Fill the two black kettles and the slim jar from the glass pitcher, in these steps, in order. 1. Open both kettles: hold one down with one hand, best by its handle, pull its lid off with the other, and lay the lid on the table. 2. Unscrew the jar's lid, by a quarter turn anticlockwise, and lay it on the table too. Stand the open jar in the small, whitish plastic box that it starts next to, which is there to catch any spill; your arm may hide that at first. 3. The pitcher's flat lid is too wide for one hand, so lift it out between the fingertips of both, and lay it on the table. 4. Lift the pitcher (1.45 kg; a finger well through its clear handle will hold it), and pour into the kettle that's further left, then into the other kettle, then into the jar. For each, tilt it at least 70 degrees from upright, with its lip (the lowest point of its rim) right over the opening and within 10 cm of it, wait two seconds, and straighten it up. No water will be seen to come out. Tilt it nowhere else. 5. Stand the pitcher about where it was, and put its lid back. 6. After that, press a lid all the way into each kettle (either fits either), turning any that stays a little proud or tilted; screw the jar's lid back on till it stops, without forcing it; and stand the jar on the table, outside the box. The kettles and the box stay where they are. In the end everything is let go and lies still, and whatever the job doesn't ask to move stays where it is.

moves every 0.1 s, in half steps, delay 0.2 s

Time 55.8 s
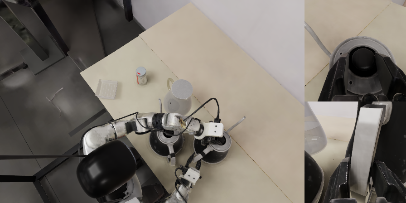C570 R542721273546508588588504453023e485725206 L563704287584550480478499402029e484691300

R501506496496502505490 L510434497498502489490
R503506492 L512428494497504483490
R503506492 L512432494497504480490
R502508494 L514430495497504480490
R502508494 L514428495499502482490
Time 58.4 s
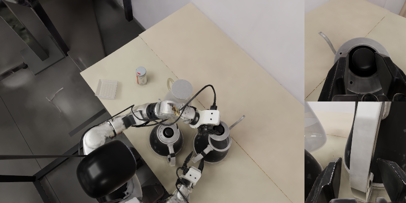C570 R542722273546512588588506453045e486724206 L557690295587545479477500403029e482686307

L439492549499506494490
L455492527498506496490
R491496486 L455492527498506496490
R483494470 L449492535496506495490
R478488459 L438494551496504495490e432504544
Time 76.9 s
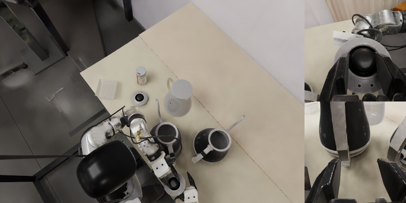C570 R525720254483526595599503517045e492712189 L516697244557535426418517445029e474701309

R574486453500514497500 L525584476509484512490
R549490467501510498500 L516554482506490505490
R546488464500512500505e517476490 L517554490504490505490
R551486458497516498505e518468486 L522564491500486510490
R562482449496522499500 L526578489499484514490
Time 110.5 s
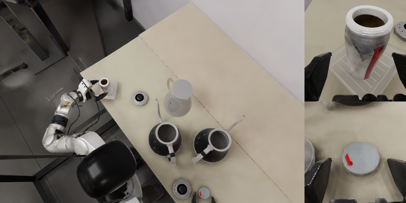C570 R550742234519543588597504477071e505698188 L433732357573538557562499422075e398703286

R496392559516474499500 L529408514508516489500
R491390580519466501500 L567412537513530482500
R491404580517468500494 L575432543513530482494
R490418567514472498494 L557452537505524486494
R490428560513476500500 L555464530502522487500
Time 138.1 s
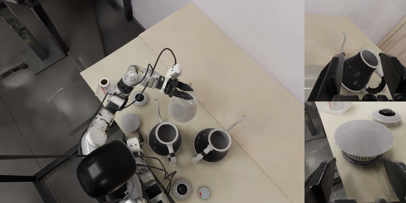C570 R470738302474530592596502527060e505722221 L532678323594519473484454413042e459691324

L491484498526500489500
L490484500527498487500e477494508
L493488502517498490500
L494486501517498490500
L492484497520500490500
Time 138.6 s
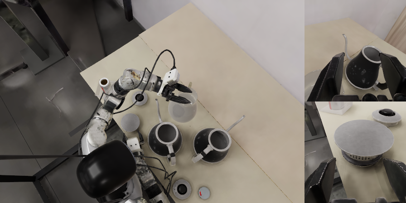C570 R470738302474530592596502527060e505722221 L530676320594520474479475405042e455690325

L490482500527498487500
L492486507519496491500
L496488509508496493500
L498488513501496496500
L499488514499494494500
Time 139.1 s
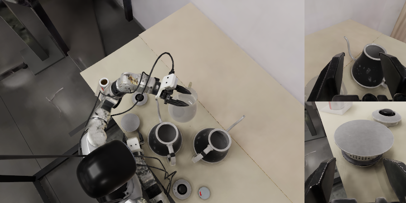C570 R469738302474530592596502527060e505722221 L529675317595520474476490403042e453690326

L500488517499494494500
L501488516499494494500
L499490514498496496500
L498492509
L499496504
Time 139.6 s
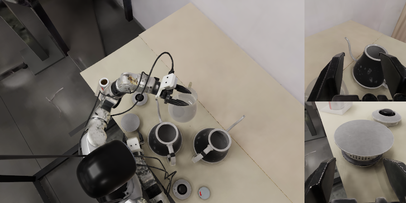C570 R470738302474530592596502527060e505722221 L529674318595519475477491403042e453690326

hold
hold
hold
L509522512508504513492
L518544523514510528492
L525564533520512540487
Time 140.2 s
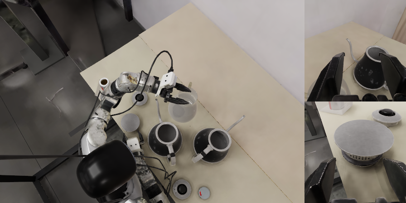C570 R469738302474530592596502527060e505722221 L529674319595518476477491403040e453689326

L527576537519514544491
L526580539521514545486
L525582541521512545490
L521584535521512545488
L518580533519512544492
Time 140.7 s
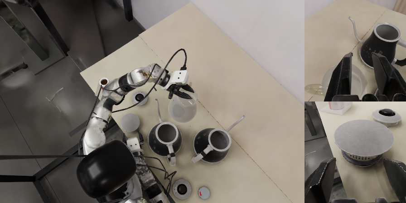C570 R470738302474530592596502527060e505722221 L534684325584545470468496405020e459679325

L507556528515506531500
L501544526511500516500
L501540516505500506500
L505540504
L506536502
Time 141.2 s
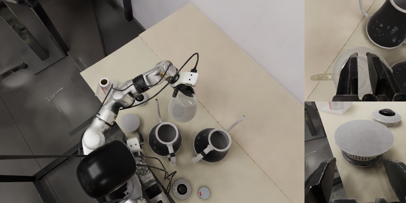C570 R470738302474530592596502527060e505722221 L537697331570565470463497407009e468674320

L504528501
L505514496
L505510494
L506510492
L505512494
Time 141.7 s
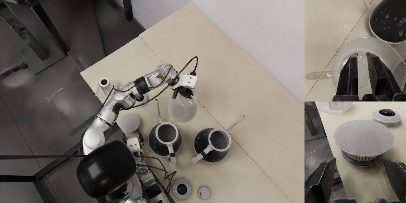C570 R470738302474530592596502527060e505722221 L537704332569566470463497407009e468678320

L506512495
L506512495
L506508495
L504502495501500498540
L504498495501500498540
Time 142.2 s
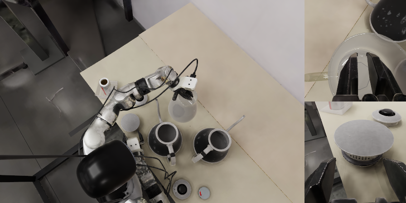C570 R470738302474530592596502527060e505722221 L537708332569567471462498407009e468680321

L502498494501502498533
L499502502499498502515
L498502499499500502515
L497502500499498502515
L498502499499500502515
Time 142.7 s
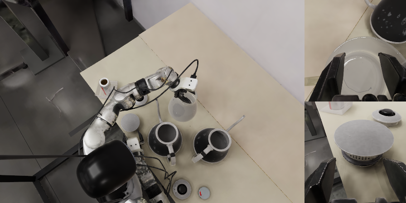C570 R470738302474530592596502527060e505722221 L538707331570566471462500408040e468680321

L498502499499500502515
L498502499499500502515
L500502497499500502515
L498502503499488502515
L497502508499476502515
L494500511499468502515
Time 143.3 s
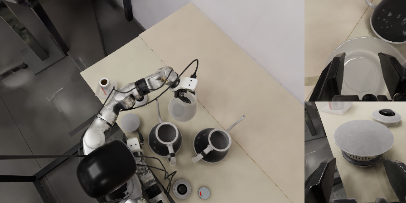C570 R470738302474530592596502527060e505722221 L538707331570566472463500407040e468680321

L494500511498466499515
L494500508498466499515
L494500508498466499515
L494500508497466500515
L493500510497466500515
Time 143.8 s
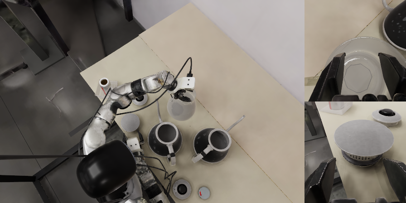C570 R470738302474530592596502527060e505722221 L537707334575566489486500401040e464683323

L493500510497466500515
L491500508498468499515
L490500507498468499515
L490502507497468500515
L488502509499466502515
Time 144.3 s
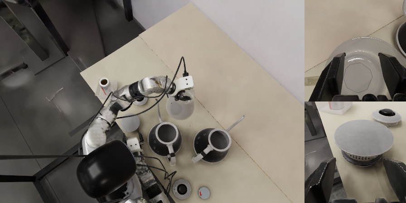C570 R470738302474530592596502527060e505722221 L535707337575566509512500401040e465687322

L489502512499466502515
L488502513500466500515
L486502515498464499515e512524484
L485502516498464499515e511522486
L485502514498464499515
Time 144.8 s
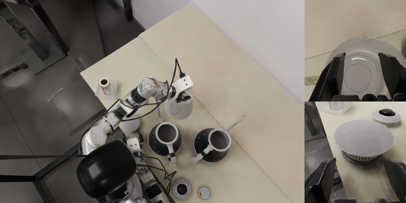C570 R470738302474530592596502527060e505722221 L533707338570566527536500407040e469693318

L490502510498476499515
L492502507500488500515
L498502503500496500515
L499502502500498500515
L500502500500498500515
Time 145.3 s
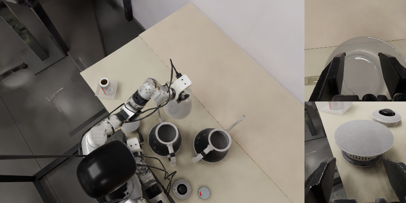C570 R470738302474530592596502527060e505722221 L531707340564567538552499414040e472696315

L500502500500498500493
L500502500500500500493
L499502502500500500495
hold
L500496503
